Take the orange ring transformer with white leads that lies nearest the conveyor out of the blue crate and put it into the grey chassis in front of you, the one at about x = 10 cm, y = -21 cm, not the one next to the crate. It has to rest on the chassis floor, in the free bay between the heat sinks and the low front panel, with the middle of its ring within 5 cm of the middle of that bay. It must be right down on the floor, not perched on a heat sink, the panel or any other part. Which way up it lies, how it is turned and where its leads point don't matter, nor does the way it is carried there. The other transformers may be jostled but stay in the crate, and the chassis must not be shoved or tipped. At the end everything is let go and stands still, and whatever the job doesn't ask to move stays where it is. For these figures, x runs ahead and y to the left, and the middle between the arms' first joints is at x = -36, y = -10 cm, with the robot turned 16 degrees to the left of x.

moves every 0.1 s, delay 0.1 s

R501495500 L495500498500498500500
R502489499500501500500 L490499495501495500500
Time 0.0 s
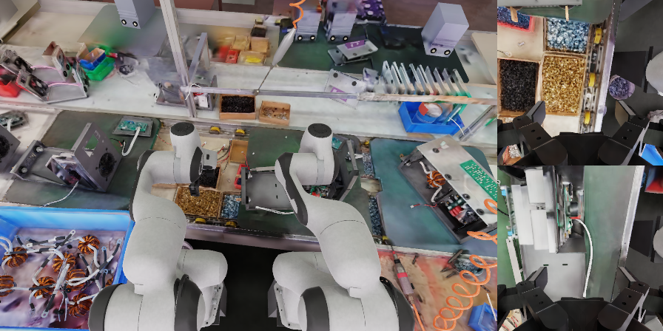C557 R558737381502600501499501400085e557653262 L457738380500600497499497400085e456653264

R504474498500504500500 L476498488502488499500
R507461496499506500500 L462496480503481499500
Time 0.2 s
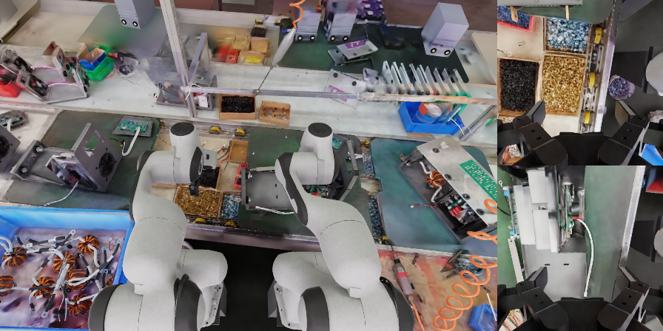C557 R558736382502600501499501400085e557653262 L457738380500600497501497400085e457653263

R510449493499508500500 L442494469504472498500
R513442492500509500500 L429494458505466499500
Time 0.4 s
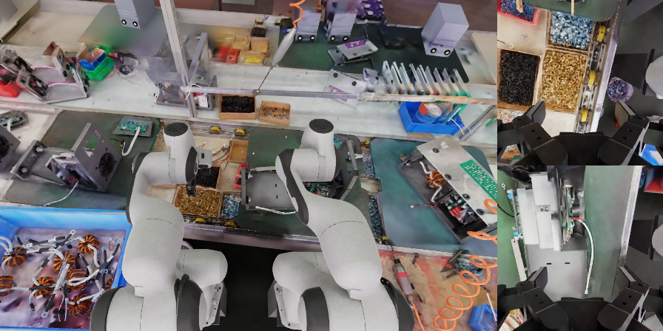C557 R559731382502600501497501400085e557653262 L452738380502600498510498401085e458654262

R519443489500510500500 L422493450506462499500
R525446486499511500500 L421493447507461499500
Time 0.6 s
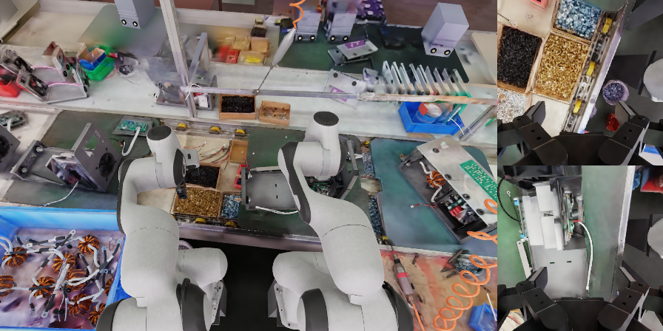C557 R560722381502600501494501400085e556654261 L440736376503600500527500404085e461656258

R536457482499516500500 L423494447507460499500
R545467479499521499500 L424495448506459499500
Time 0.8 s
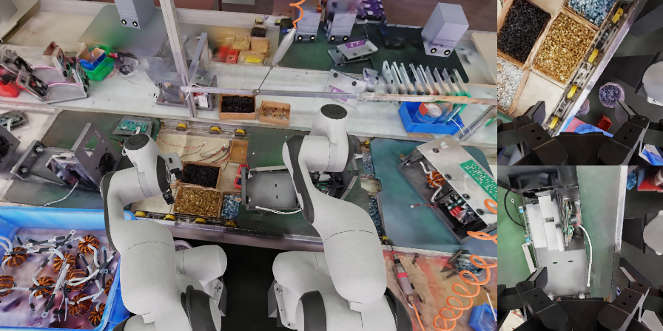C557 R563714380501600501489502401085e555654259 L428735369504600505545502411085e466659254

R553481477499524499500 L425496450505459498500
R557491475498524498500 L425496452505459498500
